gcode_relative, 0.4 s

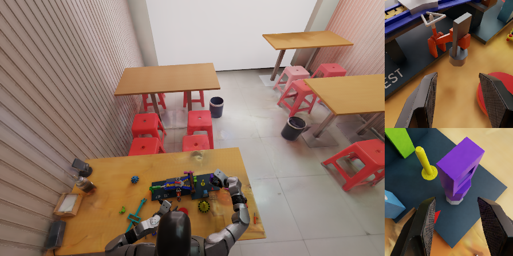R 371 -203 73, 45 55 -70, 76 -65 -2, 39. L 248 54 65, 67 -55 -50, -63 -77 0, 41. Camera -74 -67 1085, 67 -2 -74, -6 -100 -3

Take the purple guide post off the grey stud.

T1 G91 G1 X8.8 Y10.9 Z-13.4 A-0.1 B-0.2 C0.0 S39.6
T2 G91 G1 X0.0 Y0.0 Z0.0 A0.0 B0.0 C0.0 S40.7
